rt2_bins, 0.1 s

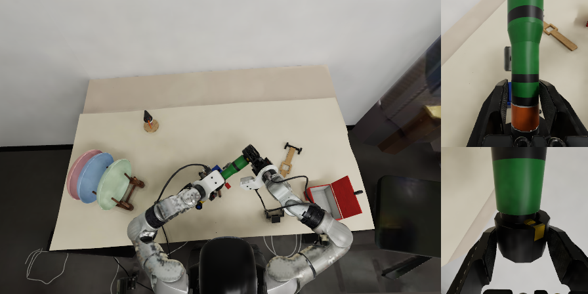R 378 -103 234, 87 34 -36, 12 56 82, 50. L 315 3 170, 58 -60 -55, -79 -58 -20, 30. Camera 29 24 1023, 43 -3 -90, -3 -100 1

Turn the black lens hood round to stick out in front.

0 129 126 129 129 127 127 232 128 128 128 128 128 128 255
